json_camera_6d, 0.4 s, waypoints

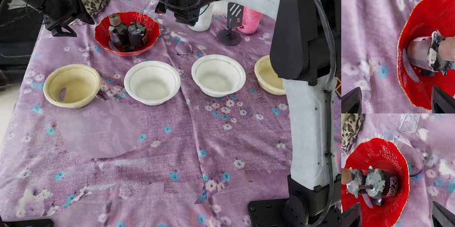R -7 -298 713, -52 -5 85, 83 18 52, 69. L -267 -260 720, 40 17 90, 86 -41 -31, 69. Camera 557, 4 -56 -83
{"right": {"position": [-0.007, -0.298, 0.713], "rotation": [0.183, -0.982, 0.048, 0.835, 0.181, 0.520], "gripper": 0.069}, "left": {"position": [-0.267, -0.260, 0.720], "rotation": [-0.316, -0.897, 0.308, 0.860, -0.408, -0.306], "gripper": 0.069}}

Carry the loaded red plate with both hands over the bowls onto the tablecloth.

{"right": {"position": [-0.006, -0.281, 0.732], "rotation": [0.170, -0.981, 0.091, 0.847, 0.193, 0.496], "gripper": 0.070}, "left": {"position": [-0.271, -0.264, 0.711], "rotation": [-0.317, -0.901, 0.298, 0.856, -0.407, -0.320], "gripper": 0.070}}
